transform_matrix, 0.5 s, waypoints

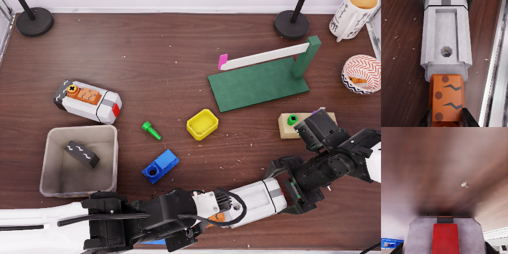R 158 -194 37, -19 50 -84, -93 -36 0, 75. L 103 -23 80, 20 -62 -76, -95 -30 0, 30. Camera 3 0 723, 43 0 -90, 0 -100 0
right matrix: 0.305 -0.933 -0.191 0.158 -0.785 -0.360 0.504 -0.194 -0.539 -0.004 -0.843 0.037; gripper: 0.075
left matrix: 0.231 -0.953 0.196 0.103 -0.725 -0.303 -0.619 -0.023 0.649 0.001 -0.761 0.080; gripper: 0.030

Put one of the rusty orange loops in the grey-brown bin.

right matrix: 0.305 -0.933 -0.190 0.158 -0.785 -0.359 0.505 -0.194 -0.539 -0.005 -0.842 0.037; gripper: 0.034
left matrix: 0.233 -0.954 0.189 0.100 -0.739 -0.300 -0.604 -0.015 0.632 0.001 -0.775 0.081; gripper: 0.000
